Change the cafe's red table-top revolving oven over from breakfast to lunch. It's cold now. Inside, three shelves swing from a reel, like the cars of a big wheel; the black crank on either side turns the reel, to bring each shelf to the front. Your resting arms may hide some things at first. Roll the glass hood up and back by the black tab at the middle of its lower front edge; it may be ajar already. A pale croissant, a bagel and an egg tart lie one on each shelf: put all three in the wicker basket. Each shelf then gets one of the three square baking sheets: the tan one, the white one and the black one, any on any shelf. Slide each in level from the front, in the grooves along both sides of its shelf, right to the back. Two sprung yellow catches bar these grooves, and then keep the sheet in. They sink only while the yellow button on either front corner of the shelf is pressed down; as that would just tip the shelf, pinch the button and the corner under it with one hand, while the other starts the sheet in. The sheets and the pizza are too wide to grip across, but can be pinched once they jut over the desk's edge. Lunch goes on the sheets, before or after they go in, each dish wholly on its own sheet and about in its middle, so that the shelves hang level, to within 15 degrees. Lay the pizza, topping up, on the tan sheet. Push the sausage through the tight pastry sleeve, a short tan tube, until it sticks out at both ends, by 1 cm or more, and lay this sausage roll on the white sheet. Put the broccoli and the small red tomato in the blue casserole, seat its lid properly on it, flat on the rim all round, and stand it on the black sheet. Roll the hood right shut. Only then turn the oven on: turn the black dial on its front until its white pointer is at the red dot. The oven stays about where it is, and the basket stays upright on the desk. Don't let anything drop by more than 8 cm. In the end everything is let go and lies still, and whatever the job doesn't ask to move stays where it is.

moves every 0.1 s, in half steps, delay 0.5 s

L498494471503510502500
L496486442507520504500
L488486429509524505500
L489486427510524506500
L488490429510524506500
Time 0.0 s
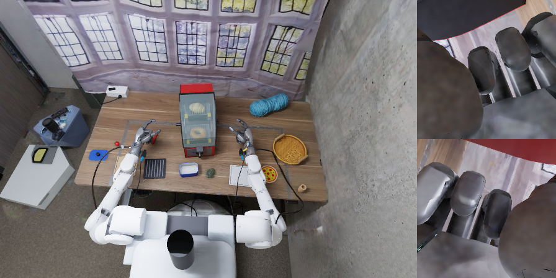C559 R551799455416493553453460421095e586777310 L439796447589498545458534584095e399770305

L487490430509524505500
L489490431508522507500
L493488432509522508500
L496488431509522508500
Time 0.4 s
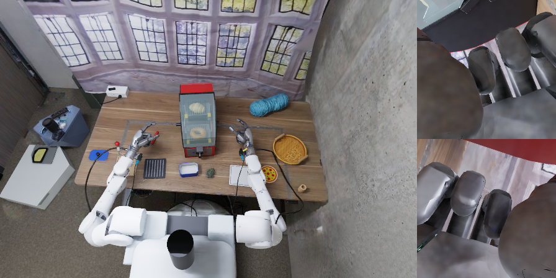C559 R551799455416493553453460421095e586777310 L439792434596498529473528592095e395767302

L506488434510522510500
L517488434513522514500
L520488442513518514500
L531490446511516518500
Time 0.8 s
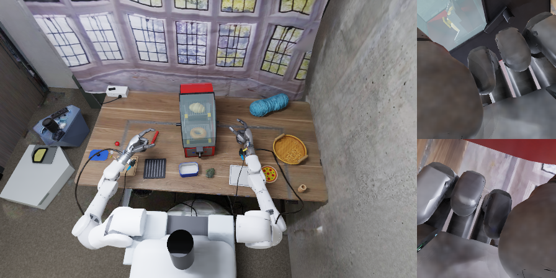C559 R551799455416493553453460421095e586777310 L439788420599500511489520597095e391764298

L544490447513516521500
L542488455512514519500
L549490464512512519500
L558492467515510522500
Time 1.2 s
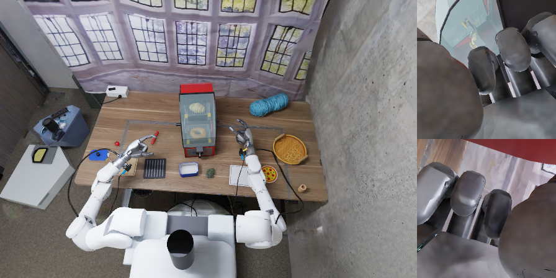C559 R551799455416493553453460421095e586777310 L441786407600509497502512599095e388760295

L555490469512508519500
L556492475511506520500
L566496478514506524500
L563490479511506520500
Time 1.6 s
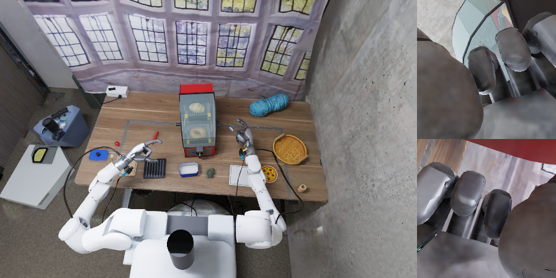C559 R551799455416493553453460421095e586777310 L450785398596525489511504599095e384755292

L564490481512506519500
L569494480515508522500
L564492481514508520500
L565494484515508522500
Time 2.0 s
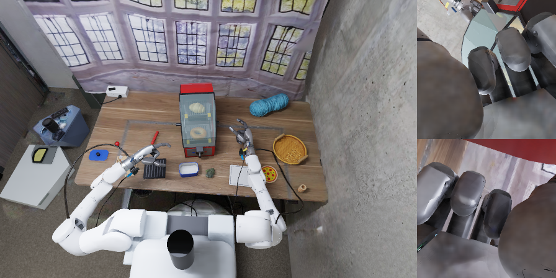C559 R551799455416493553453460421095e586777310 L462785393590542488515496599095e382751290

L570500487516510525500
L558494487512510519500
L559500490513510521500
L567514492515512530500
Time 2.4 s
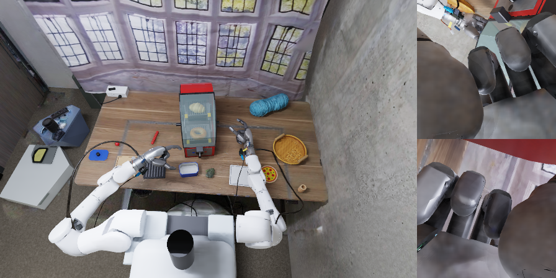C559 R551799455416493553453460421095e586777310 L475784390582556488521490597095e380749290

L551502492511510518500
L547506499511510518500
L550526506514510529500
L559528506513514533500
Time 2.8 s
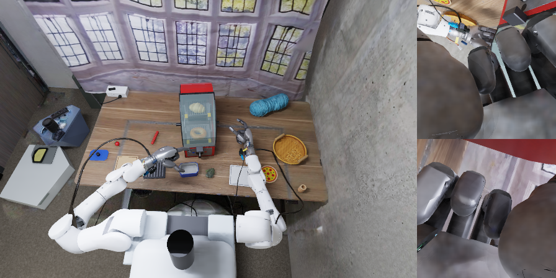C559 R551799455416493553453460421095e586777310 L486786388570571490528485595095e380749294

L556532511513516533500
L547540523512514532500
L541548526509512533500
L525528517504508521500
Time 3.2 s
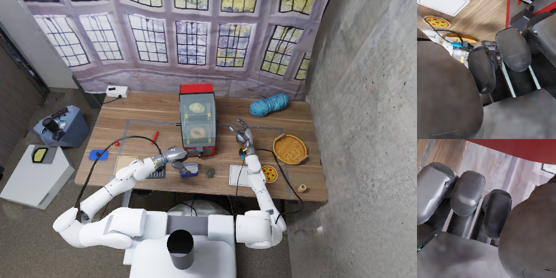C559 R551799455416493553453460421095e586777310 L495791388554584493538484591095e382752302

L523526516502508517500
L517538523506506522500
L520538518504508521500
L514520508502506513500
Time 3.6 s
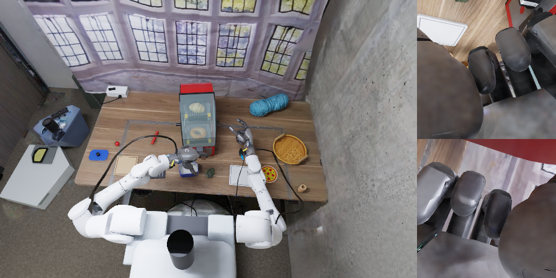C559 R551799455416493553453460421095e586777310 L503801392529595496550488586095e389758313

L510516510503504511500
L510520510503504511500
L511520509501504510500
L508516507502504508500
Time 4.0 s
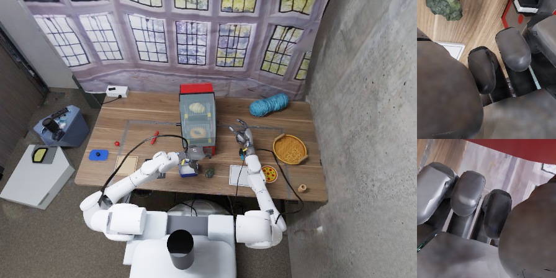C559 R551799455416493553453460421095e586777310 L506808395515599497555494583095e396762322

L508512507502502508500
L506512506500502507500
L509512505500502507500
L505512507502502508500
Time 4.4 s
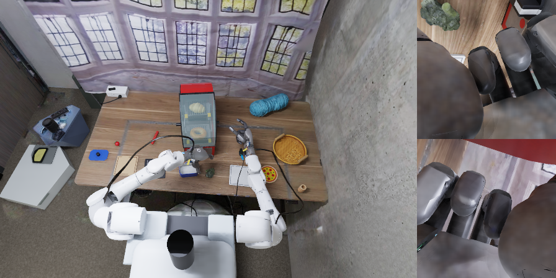C559 R551799455416493553453460421095e586777310 L508812397508600498558497582095e400764326

L507508504
L503504502
hold
hold
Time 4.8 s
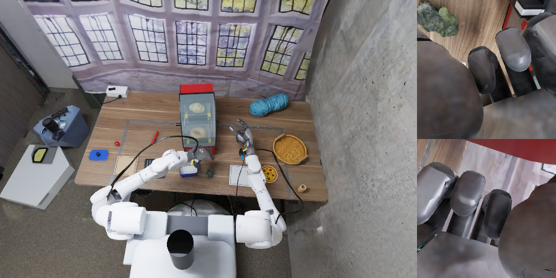C559 R551799455416493553453460421095e586777310 L508815398502600499559499581095e402764329

hold
L524514486
L545528475
L547532467
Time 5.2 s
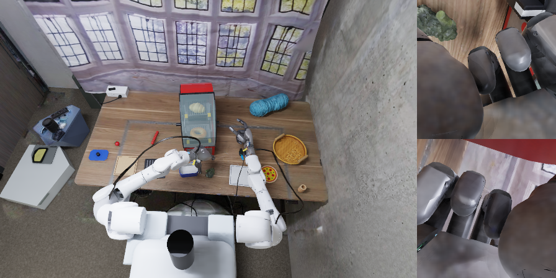C559 R551799455416493553453460421095e586777310 L509816399500600500559500581095e405766330

L524540479
L507542492
L499542495
L501536494
L500524496
L500520496
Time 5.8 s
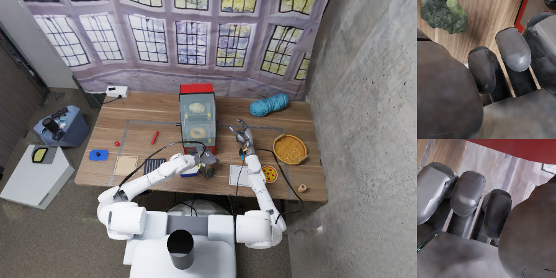C559 R551799455416493553453460421095e586777310 L516821396501600501560499580095e408768329

L501518498
L500518496
L500518496
L500518496
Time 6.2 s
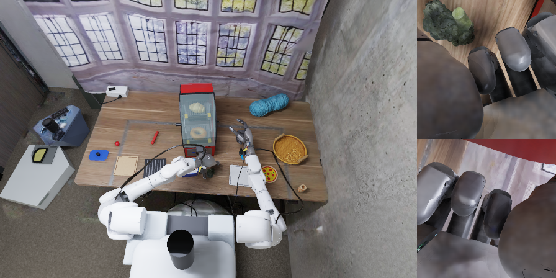C559 R551799455416493553453460421095e586777310 L516828395500600500559500580095e409770328

L500516496
L502510497499502502460
L502506497500502500460
L500502500500500500460
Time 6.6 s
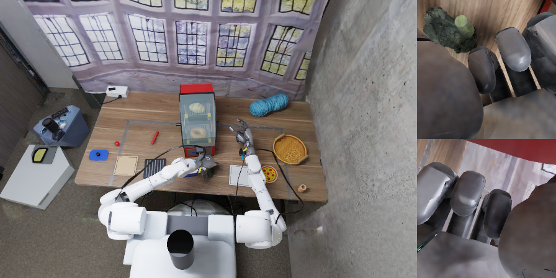C559 R551799455416493553453460421095e586777310 L516830395500600500559500580095e410770328

L497500501500500500460
L497500501500500500460
L498500499500500500460
L500500500500500500460
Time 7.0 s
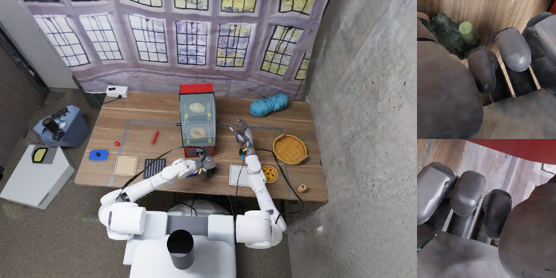C559 R551799455416493553453460421095e586777310 L517833395500600500560500580055e410770327

hold
hold
hold
hold
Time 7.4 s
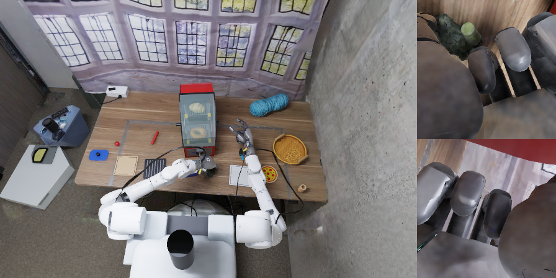C559 R551799455416493553453460421095e586777310 L516833395500600500560500580055e410770328

L500454500
L500408500
L487394511506512494490
L469408517510526490490
L450446522513532494490
L449468524514534492490
L447488520511534493490
L443498523509532492490
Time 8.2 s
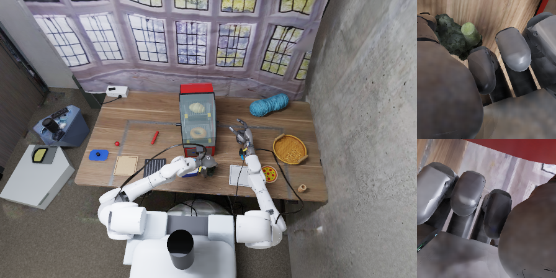C559 R551799455416493553453460421095e586777310 L516820393502600499563500577055e406767329

L446498522508532491490
L444500521508534491490
L447500520508534491490
L448500518504532489490
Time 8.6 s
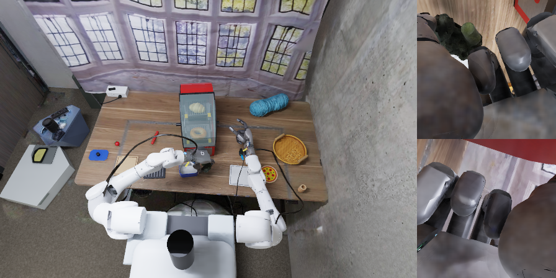C559 R551799455416493553453460421095e586777310 L508812395510599505580489558055e397758332

L452506519503532488490
L453516517502532489490
L472526512500520493490
L492528509500506496490
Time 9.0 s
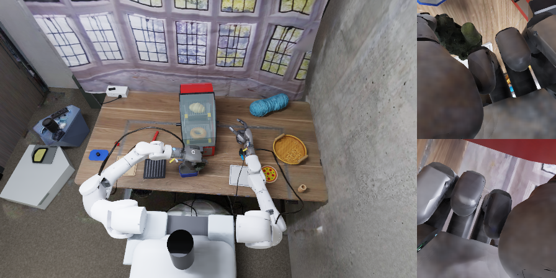C559 R551799455416493553453460421095e586777310 L498812397520598507591479535055e395751337

L499530502499504497490
L500518500e502488513
L502514501e498486511
L498518503
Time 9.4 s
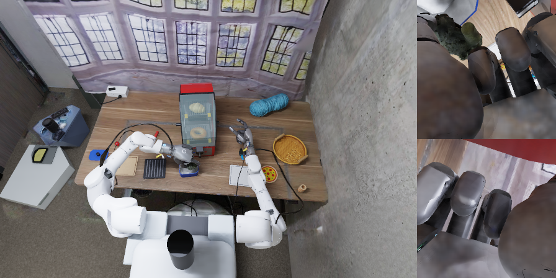C559 R551799455416493553453460421095e586777310 L489816399528596505595472515055e398749344

L497520501
L502516501
L502514501
L503516499
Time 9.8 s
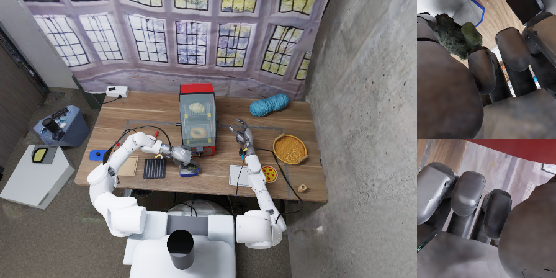C559 R551799455416493553453460421095e586777310 L489820400530595504595470513055e401749346

L503516499
L503510499500500500518
L503504499500500500518e496494502
L503502499500500500515e496492502
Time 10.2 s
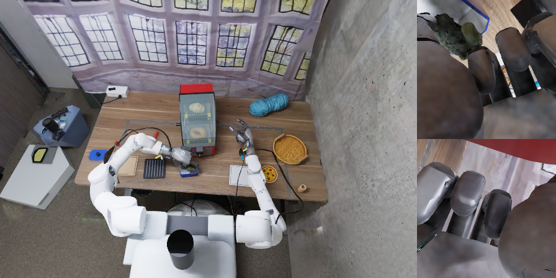C559 R551799455416493553453460421095e586777310 L488823400529596504595471513055e401748347

hold
hold
hold
hold
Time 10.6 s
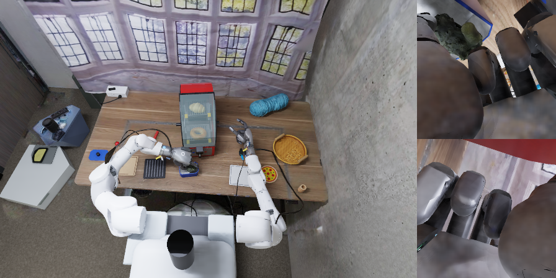C559 R551799455416493553453460421095e586777310 L489825400529596504595470513064e402749347

hold
hold
hold
hold
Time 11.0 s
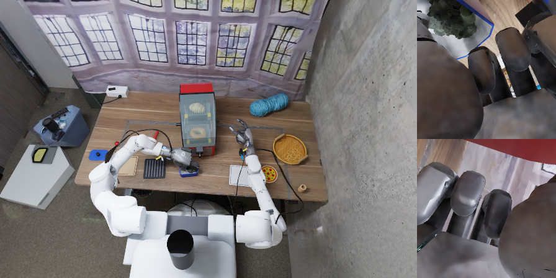C559 R551799455416493553453460421095e586777310 L489825400529596504595471513066e401747347

L497470501
L497440501
L494424506
L497446505502498501500
L472464512503488502500
L447470516502480504500
L434476518501476505500e445466459
L434486518501474505500e451468458
L428498516500474507500
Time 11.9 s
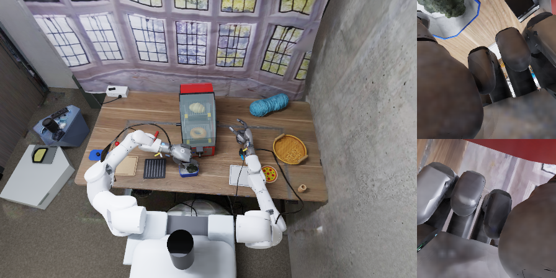C559 R551799455416493553453460421095e586777310 L488814400529596504595471514066e396744345

L432502514499476506500
L434502515500474504500
L432500518500472504500
L432502514499474506500
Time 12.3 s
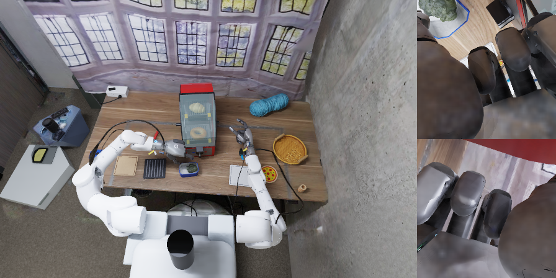C559 R551799455416493553453460421095e586777310 L477808404526596510592473529066e388739339

R496502484498496499500 L434502515499474506500
R489502466495494497500 L433500517499474506500
R488504461493494496500 L433502517499474506500
R488504461494494499495 L433500517497474505500e486484464
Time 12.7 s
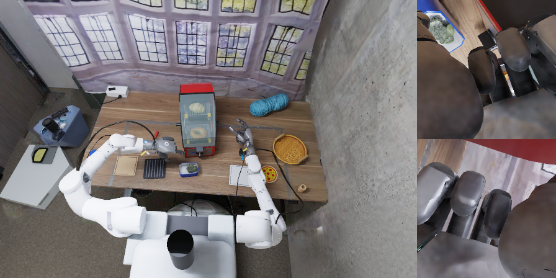C559 R551799455416493553453460421095e586777309 L464807408520597514585475547066e381733330

R489504459494492499495 L431500516497474505500e488486465
R489504459495492497500 L433500517498474503500
R489504459495494497500 L433502517498474503500
R487504458493494496500 L431502516497472505500
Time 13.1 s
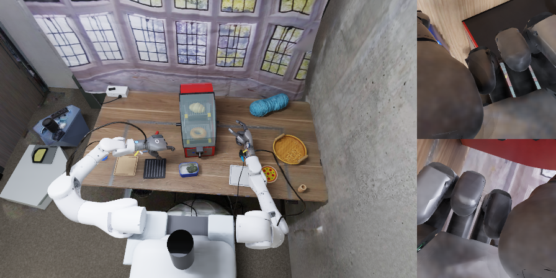C559 R549799450414496550455459421095e589776306 L450806413514598517575479562066e376728323

R488504461492494498500 L434502515497474505500
R489502459494492499495 L435504516497474505500
R487504458495492497495 L430506517495472504500
R488506461495494497500 L435506516496474502500
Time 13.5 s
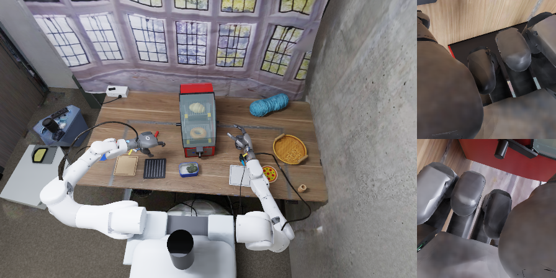C559 R546799442411499546459456420091e593775299 L437805417509598517562481576066e374724317

R487504458495494497500 L434508518496472502500
R487504455493492496500 L432510518495470501500
R490504462492492498500 L438508515495474501500
R488502461494492499496 L439510518495474501500
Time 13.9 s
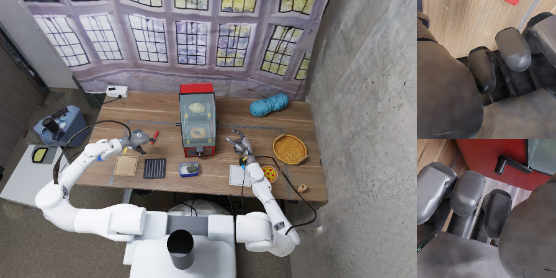C559 R544800434409503542462454420086e598772294 L424805421502599516547485587066e373722312

R487502455495492497500 L434512522495470501500e504536489
R488504461495494497500 L445510519497474501500e506548485
R488506461493494496500 L447510520498472496495
R487504455492492498500 L438514524495468497495
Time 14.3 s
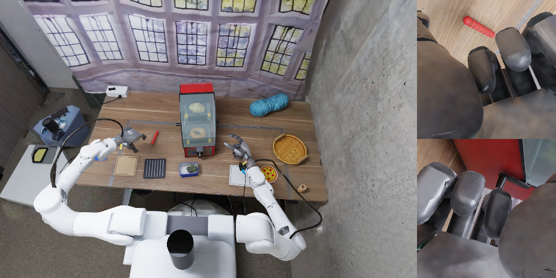C559 R541801426407506537465451420086e602769289 L411806425499599513529488595066e373724309

R488502461494494499500 L446512522497474498500
R488504461495494497495 L452512523497474498500e515556502
R487504455493492496495 L442520524495468497500e522566506
R489504463495492497500 L455512525500474493500
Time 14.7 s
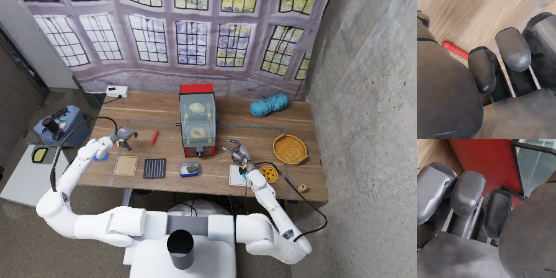C559 R538801419406510532468448421081e605766285 L400808429496600509510491599066e374730308

R489504463495492497500 L454508527500476496495
R488502461494494499500 L451514525498474496495
R487502462494494499500 L456518521496474495500
R492502477 L474508513498486499500
